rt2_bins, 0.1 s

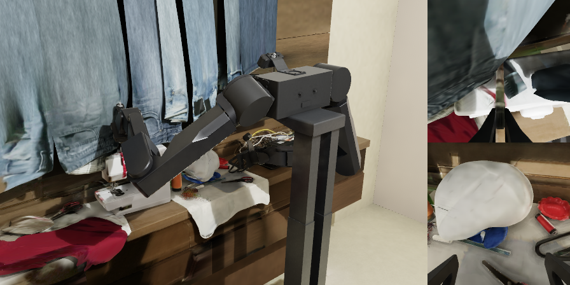R 431 -164 121, 91 24 -34, 25 -97 1, 81. L 509 343 301, 64 -15 -75, -24 -97 -1, 8. Camera -986 1161 906, 72 -61 -34, -64 -76 0

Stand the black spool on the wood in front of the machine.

0 128 128 128 128 128 128 47 126 128 127 128 128 128 255
